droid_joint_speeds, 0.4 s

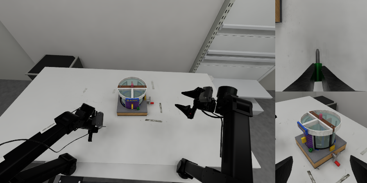R joints -19 76 87 -76 -64 -60, 275 -255 292, 51 77 -38, 83 -55 1, 87. L joints -25 61 45 -49 10 65, 211 181 69, 27 -33 -91, -96 -6 -26, 11. Camera -59 -33 739, 64 -1 -77, 2 -100 3

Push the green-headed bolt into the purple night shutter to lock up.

[-0.01, 0.01, 0.00, -0.03, -0.03, -0.01, 0.00, -0.38, 0.45, 0.53, -0.32, -0.49, 0.18, 1.00]
